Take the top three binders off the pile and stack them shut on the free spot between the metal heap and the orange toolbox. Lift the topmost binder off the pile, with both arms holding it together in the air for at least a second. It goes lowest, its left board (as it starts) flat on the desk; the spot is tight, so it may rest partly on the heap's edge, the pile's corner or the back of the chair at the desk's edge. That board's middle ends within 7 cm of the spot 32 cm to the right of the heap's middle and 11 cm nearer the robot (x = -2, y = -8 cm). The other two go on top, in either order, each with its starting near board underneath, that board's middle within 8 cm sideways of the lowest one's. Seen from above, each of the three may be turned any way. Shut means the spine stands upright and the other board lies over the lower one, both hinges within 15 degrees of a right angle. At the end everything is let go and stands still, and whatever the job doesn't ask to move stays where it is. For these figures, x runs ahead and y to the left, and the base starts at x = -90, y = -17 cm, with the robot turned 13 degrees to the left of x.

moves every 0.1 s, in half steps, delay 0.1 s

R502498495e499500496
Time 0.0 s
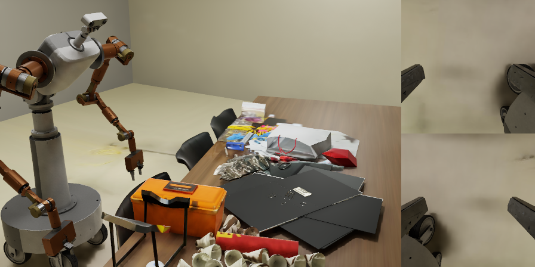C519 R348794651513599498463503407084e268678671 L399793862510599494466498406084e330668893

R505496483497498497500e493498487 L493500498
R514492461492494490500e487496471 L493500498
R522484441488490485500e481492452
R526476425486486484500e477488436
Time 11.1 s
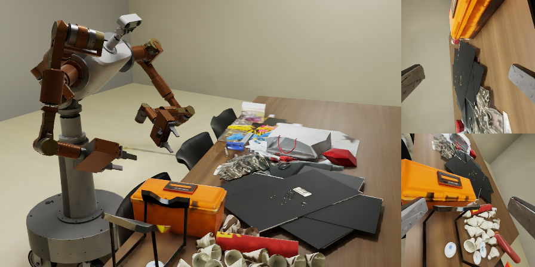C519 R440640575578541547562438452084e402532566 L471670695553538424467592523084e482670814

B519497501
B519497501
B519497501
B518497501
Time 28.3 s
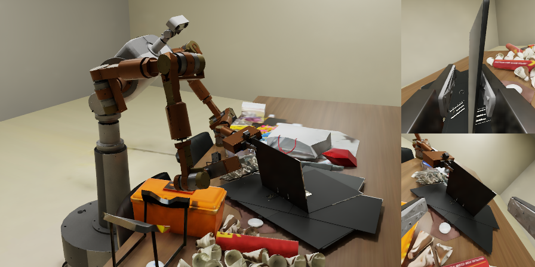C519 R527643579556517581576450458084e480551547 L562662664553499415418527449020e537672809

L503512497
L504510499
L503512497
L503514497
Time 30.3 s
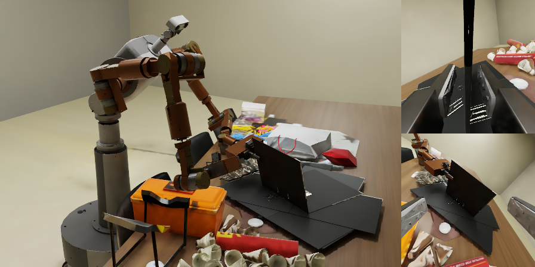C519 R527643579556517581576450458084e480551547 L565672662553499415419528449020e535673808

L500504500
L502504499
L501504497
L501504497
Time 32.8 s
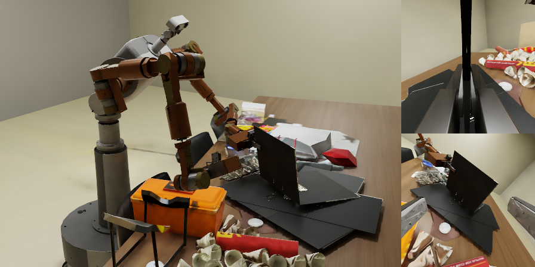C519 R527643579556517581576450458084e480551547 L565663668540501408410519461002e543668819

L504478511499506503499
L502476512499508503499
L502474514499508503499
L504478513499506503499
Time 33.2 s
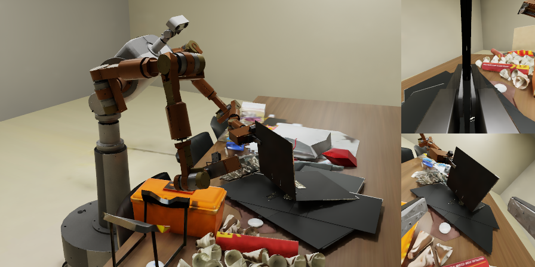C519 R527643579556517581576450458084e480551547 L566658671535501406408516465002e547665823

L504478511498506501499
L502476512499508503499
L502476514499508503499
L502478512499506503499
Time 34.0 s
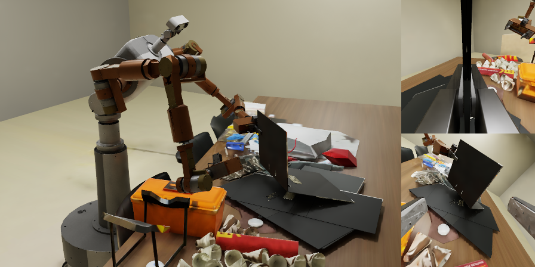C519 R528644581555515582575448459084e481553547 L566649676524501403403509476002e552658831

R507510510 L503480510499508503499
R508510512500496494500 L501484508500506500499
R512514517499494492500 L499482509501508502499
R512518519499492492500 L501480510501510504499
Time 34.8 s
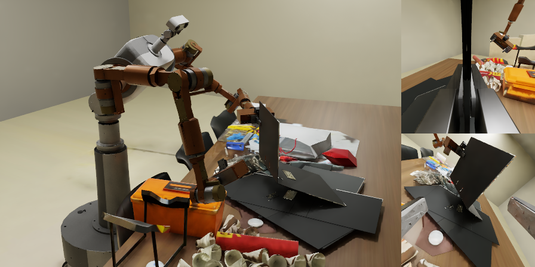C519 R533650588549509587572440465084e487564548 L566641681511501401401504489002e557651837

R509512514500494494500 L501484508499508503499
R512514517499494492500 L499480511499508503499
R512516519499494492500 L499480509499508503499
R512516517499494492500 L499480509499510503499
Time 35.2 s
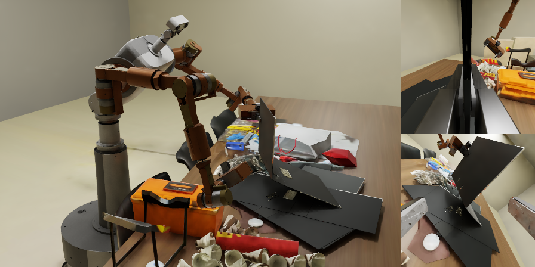C519 R535653591545506589570436469084e490569550 L566637682505501400400501495002e559648839

R512516517500494494500 L501480510501510502499
R512518519501492491500 L501478510501508504499
R509514514500494494500 L500482506501506502499
R509514514501496496500 L500484506499508503499
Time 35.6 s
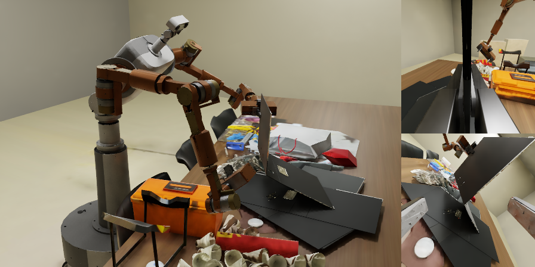C519 R538656595541503591568432472084e494575552 L566633684498501400400498502002e561645841

R512514517500494494500 L501482508499510503499
R512516519499494492500 L499480509499508503499
R512516517499494492500 L499480509499508503499
R510518518500494494500 L499480511501510502499
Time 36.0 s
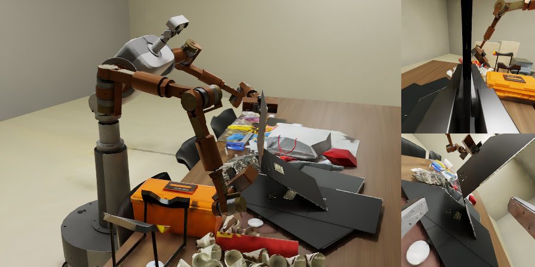C519 R541659599538501593565428475084e496580554 L565630686491500400400495509002e562643842

R510518520500494494500 L499478511501510504499
R509514514500496494500 L500482506499506503499
R506514513501498496485 L499486503498506501499
R505518515500498500485 L494486502501506502499
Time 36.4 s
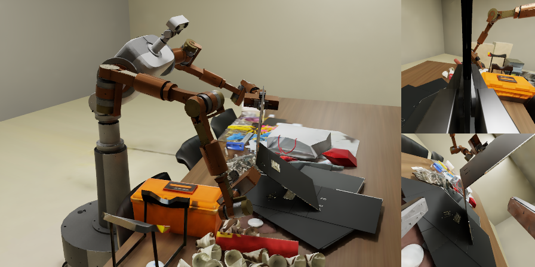C519 R543663602534500594563426477078e499585557 L565626688485500401401493515002e563640843

R505522517 L494484502501506504499
R505522517 L495482504501508502499
R506522519 L494482502501508502499
R507520517 L494482502501506502499
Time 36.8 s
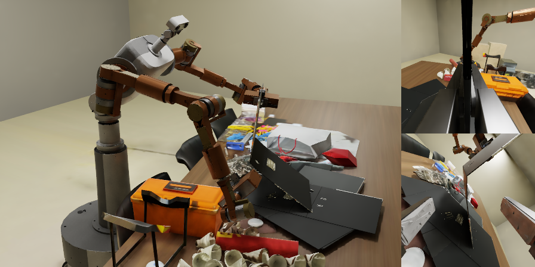C519 R544667606533500594563426478069e500589559 L564623688480501402402490520002e565637843

R505518515 L494484502501506502499
R504516513 L494488502
R504514511500500500487 L496490501501504502499
R504514511500500500487 L496488501501506502499
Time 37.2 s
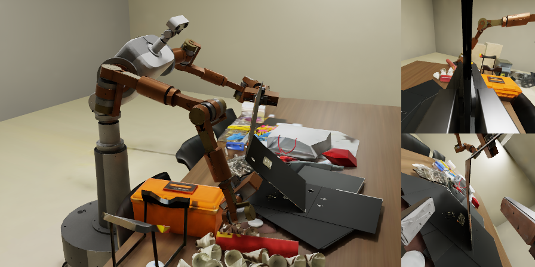C519 R545671609533500594563426478064e502592561 L562620689476501403404488524002e567635842

R504514511 L496488501499506503499
R503512510 L496490501
R502510508 L499490503500502500499
R504510507 L496490501500504500499
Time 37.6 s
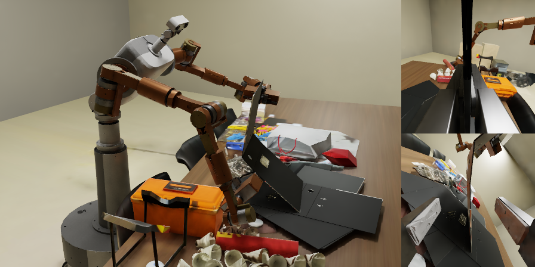C519 R546674611533500594563426478056e502595562 L562619689473500404405487527002e567634842

R502510508 L498492501501504502499
R502508506 L498494501
R502506506 L498492501500502500499
R502506506 L498492501
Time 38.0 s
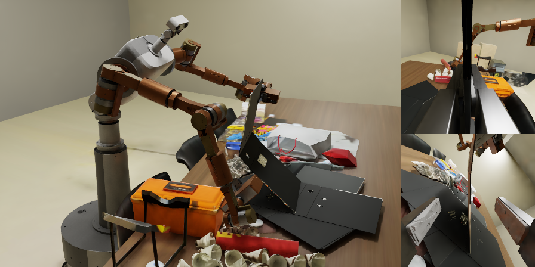C519 R546676613533500594563426478056e503597563 L561617689471501404405485529002e568632841

R502506506 L498494501500502500499
R502506506 L498496501
R501504504 L498494501501502502499
R501504504 L498496501
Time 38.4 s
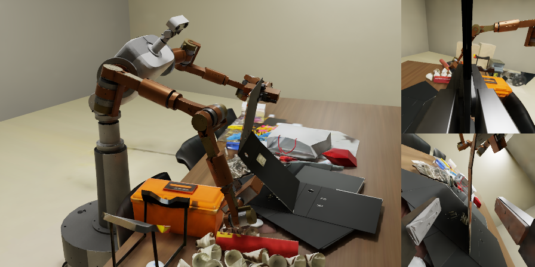C519 R547677614533500594563426478056e503598564 L560616689469501405406485530002e568632841

R501504504 L500496500
R501504502 L500496500498502501499
R503502501 L498496501
R503502503 L499496503
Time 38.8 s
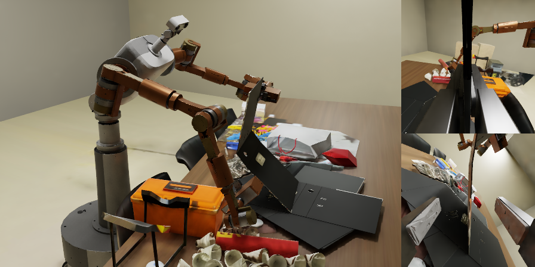C519 R547678614533500594563426478056e503599564 L561616690468500405406484531002e569631841

R501504504 L498494501
R501504502 L500496500500502500499
R501504502 L500496500
R501504504 L498494501
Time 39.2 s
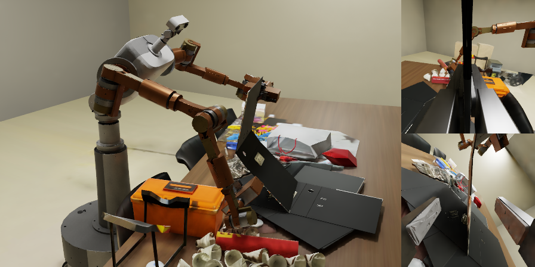C519 R547679615533500594563426478056e503599565 L560615690468500405407484532002e569631841

R501504504 L498496501
L498496501500502500499
hold
hold
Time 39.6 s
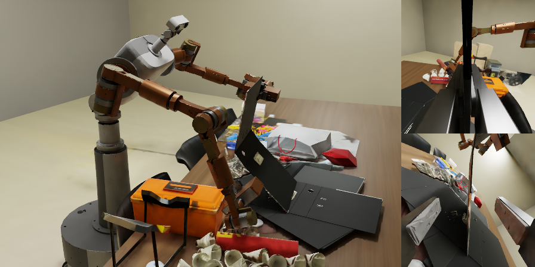C519 R547679616533500594563426478056e504600565 L560615690467500406407484533002e569631841

hold
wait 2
R506500511500500500491
R511500522501500502491
R514500525501500504500
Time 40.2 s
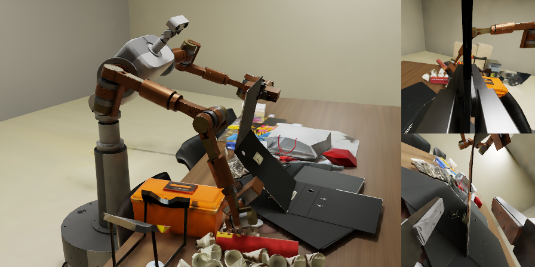C519 R548680617533500594563426478048e504600566 L560615690467500406407484533002e569631841

R514500525
R512498525501500504500
R512498524
R510498518
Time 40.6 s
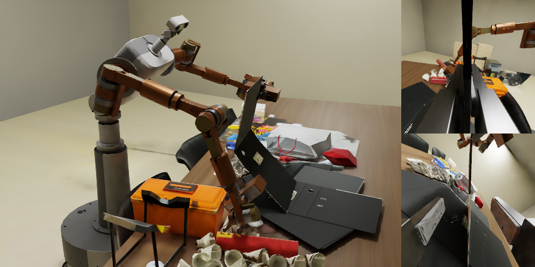C519 R551680622533500594565428477047e506600569 L560615690467500406407484533002e569631841

R509500520503500501492
R510500524503500501492
R510500526
R510500526
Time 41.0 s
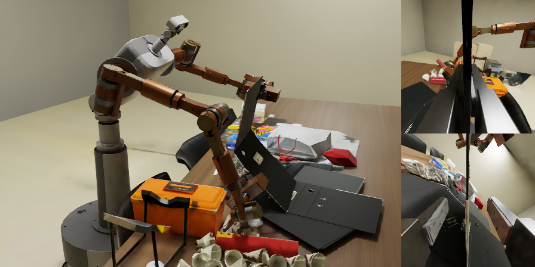C519 R553679627533499594565428476039e507600572 L560615690466500406407484533002e569631841

R510498524
R507498523501500502491
R508500525501500502491
R510500526
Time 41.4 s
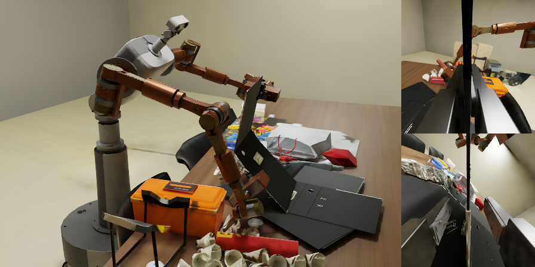C519 R555680632533499594566429476031e509600574 L560615690466500406407484533002e569631841

R510498526
R507498521
R503500510500500500470
R501500502500500500470
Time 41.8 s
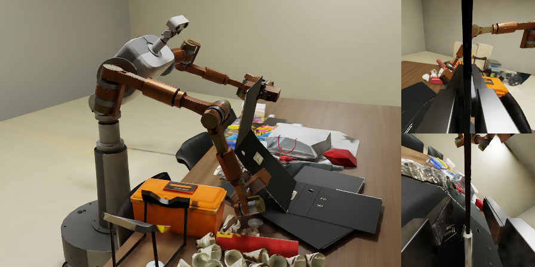C519 R557680637533499594566429476020e510600577 L560615690466500406407484533002e569631841

R500500500500500500491
hold
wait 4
R496488501493500485499 L498502501502500506499
R494476502488500470499 L496502501504500511499
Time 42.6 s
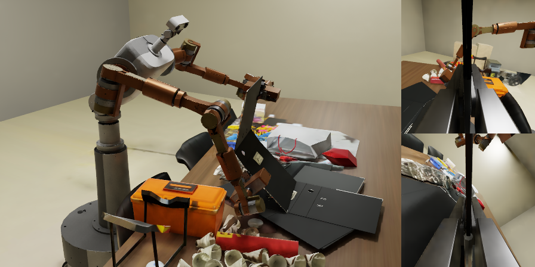C519 R557679637533499594565428477002e510599577 L560615690466500406407483533002e569630841

R498482501493500479499 L498502501502500508499
R496482501494500481499 L498500501502500506499
R492476502489500472499 L496498501505500509499
R496480501493500477499 L496498501504500507499
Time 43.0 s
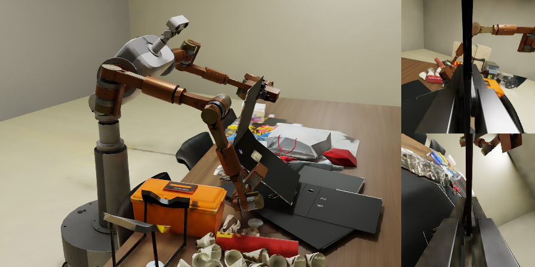C519 R556675638533500594551416482002e510595576 L559614690466500406409476533002e569630841

R496480501493500479499 L496498501502500506499
R490476503489500472499 L496498501503500510499
R492480502493500477499 L498498501502500508499
R494480502493500479499 L498498501502500508499
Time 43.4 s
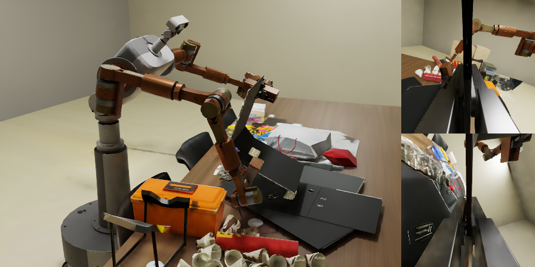C519 R554671638533500594536408487002e510590575 L558614691466500406410470532002e570629842

R490476503490500474499 L496498501503500510499
R492476502493500477499 L496498501502500508499
R490478503493500477499 L496498501504500507499
R489476506490502474499 L496498501504500507499
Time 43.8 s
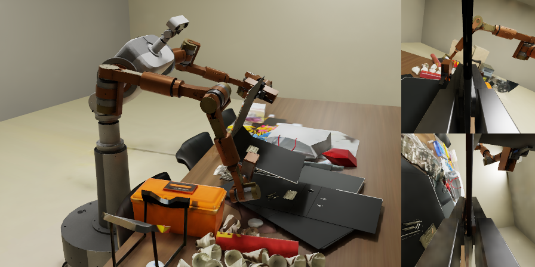C519 R552667639533500594521402493002e509585574 L557613691466500406412464532002e570628842

R491476505492502475499 L496498501502500508499
R489478504493500477499 L498500501502500508499
R487476504490500476499 L498500501502500508499
R489476504492500475499 L496500501502500508499
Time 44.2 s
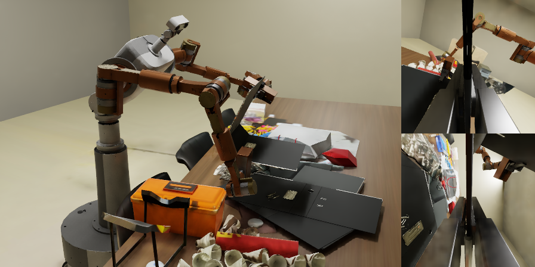C519 R549662640534500594503400499002e508580573 L557613691466500406415458531002e570627843

R489478504492500475499 L496500501502500508499
R485476505490500476499 L496500501502500508499
R485474505493500477499 L496500501504500507499
R485476505492500475499 L506504498507500515499
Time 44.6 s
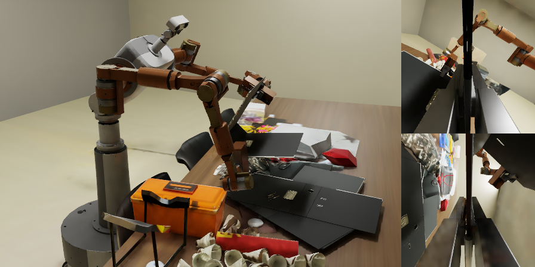C519 R546658641534500594486401505002e507575571 L556613691466500406418452530002e570627843

R485478507490500476499 L515508495507498521499
R491484505495500483499 L511506496505498515499
R496492501498500492499 L515508495506500513499
R498494501 L520512491507500517499
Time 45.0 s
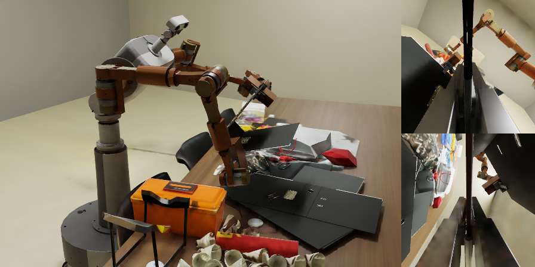C519 R544654642534500594473404510002e505571570 L557615691466500406424441527002e571626843

R498496501498500494499 L522512491506500519499
R498498501498500494499 L520510491505500515499
L518512492505500515499
L520514491507500517499
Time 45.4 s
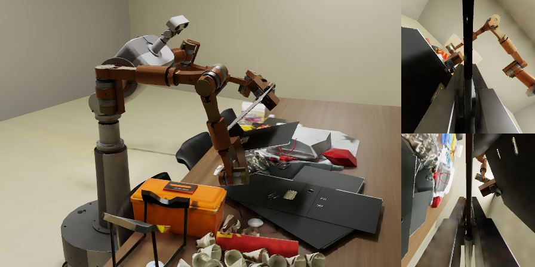C519 R543654642534500594472405510002e505571570 L562617689466500406432430525002e571625841

L522514491507500517499
L520514491505500515499
L521516493505500517499
L519516494507500517499
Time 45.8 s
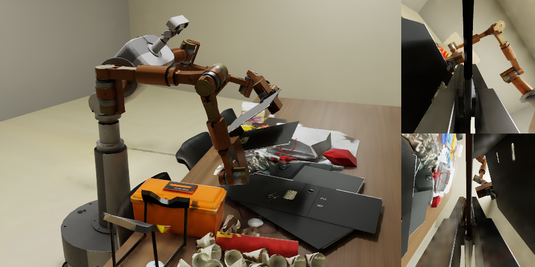C519 R543654642534500594471405511002e505571570 L567620687466500406442421521002e572625839

L518518492507500517499
L518516492505500517499
L518518492505500517499
L517522493507500517499
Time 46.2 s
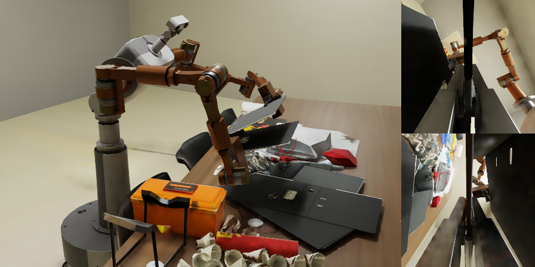C519 R543654642534500594471405511002e505571570 L571624686466500406453413517002e573625836

L515520495507500517499
L515518495505500517499
L509510495503500510499
L507512496502500508499
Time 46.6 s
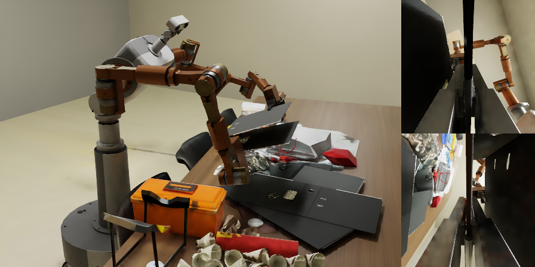C519 R543654642534500594471405511002e505571570 L574628685466500406464408513002e573625834

L510516497504500511499
L510516497506500511499
L507512496506500511499
L508512498503500510499
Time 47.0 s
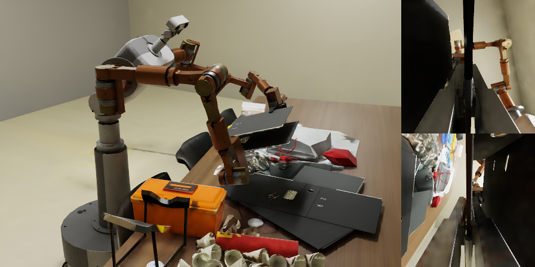C519 R543654642534500594471405511002e505571570 L576631684466500406471405511002e573625833

L508510498503500510499
L503508497502500506499
L504508499502500506499
L504510499502500508499
